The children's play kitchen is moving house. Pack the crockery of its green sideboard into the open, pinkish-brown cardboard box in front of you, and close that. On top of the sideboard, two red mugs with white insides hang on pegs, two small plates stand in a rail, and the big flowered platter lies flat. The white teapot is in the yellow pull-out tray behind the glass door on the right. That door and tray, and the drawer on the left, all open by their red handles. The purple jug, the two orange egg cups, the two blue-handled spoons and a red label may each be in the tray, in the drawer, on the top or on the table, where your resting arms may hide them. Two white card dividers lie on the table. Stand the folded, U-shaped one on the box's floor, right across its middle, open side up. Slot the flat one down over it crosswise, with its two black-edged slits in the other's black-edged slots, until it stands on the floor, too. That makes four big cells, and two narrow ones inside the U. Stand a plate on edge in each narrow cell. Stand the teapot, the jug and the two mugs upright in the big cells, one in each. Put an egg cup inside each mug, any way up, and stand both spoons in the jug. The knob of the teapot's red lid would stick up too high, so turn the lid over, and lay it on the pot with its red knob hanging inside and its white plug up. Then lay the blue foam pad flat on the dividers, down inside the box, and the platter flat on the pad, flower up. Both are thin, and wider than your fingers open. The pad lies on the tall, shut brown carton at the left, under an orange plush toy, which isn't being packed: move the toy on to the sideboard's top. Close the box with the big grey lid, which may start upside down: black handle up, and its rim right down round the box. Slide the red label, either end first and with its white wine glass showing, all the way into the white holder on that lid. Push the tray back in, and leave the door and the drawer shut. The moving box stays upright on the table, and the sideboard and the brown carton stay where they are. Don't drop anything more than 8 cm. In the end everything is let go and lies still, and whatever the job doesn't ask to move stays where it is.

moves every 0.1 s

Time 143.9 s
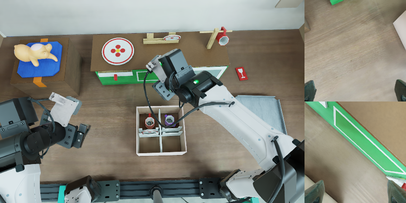C569 R514649330478582553574478564064 L444642288519587545592500461084

R513478542508517510507
R512482538507516509500
R513484539507517510507
R513483541509518511507
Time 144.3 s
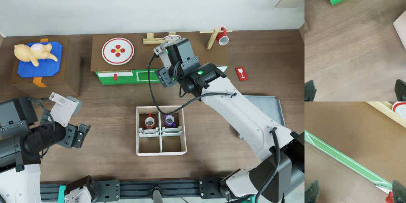C569 R518645342480576562585481550074 L444642288519587545592500461084

R511485535508515509500
R513486535507517510506
R512486539509519511506
R513486542510522513505
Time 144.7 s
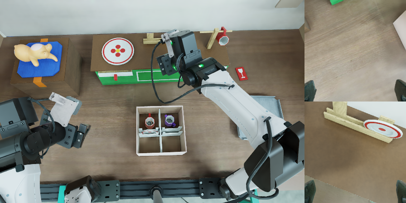C569 R521643354484569571593486533081 L444642288519587545592500461084

R514489537510523513500
R511491526507518510500
R508492522507518511500
R505492523509519511500
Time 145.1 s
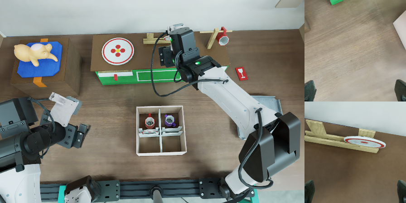C569 R524643362491562578599494515083 L444642288519587545592500461084

R504492519508516509500
R505496515505511506500
R503495514503506504500
R501495514503503503500
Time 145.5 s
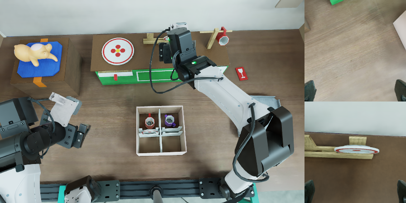C569 R525645365496559580600499506083 L444642288519587545592500461084

R500495514503502502500
R502495514503502502500
R502494514503502502500
R502493514503501502500
